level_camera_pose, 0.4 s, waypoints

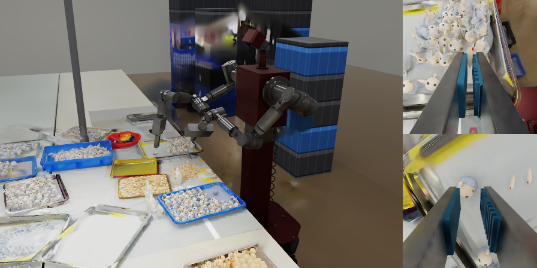R -258 774 1939, -16 98 -7, 15 10 98, 18. L -48 749 1971, -28 67 69, 95 11 29, 5. Camera 839, 0 34 94, 100 0 0
R435694735484598493515510598018 L488687743472567569595511529005

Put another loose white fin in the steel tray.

R435694735484598493515509598017 L488691743471567568594509532002
